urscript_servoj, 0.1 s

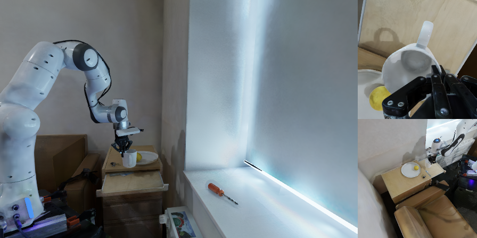R joints 0 29 16 -117 -18 147 -45, 577 173 153, 6 -2 -100, -96 29 -6, 6. Camera -208 -849 550, 79 60 -13, 61 -79 2
servoj([0.0024, 0.5083, 0.2861, -2.0449, -0.3191, 2.5730, -0.7923])
rq_move(237)

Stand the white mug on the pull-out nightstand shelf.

servoj([-0.0864, 0.4075, 0.3155, -2.1705, -0.2789, 2.6037, -0.8917])
rq_move(254)
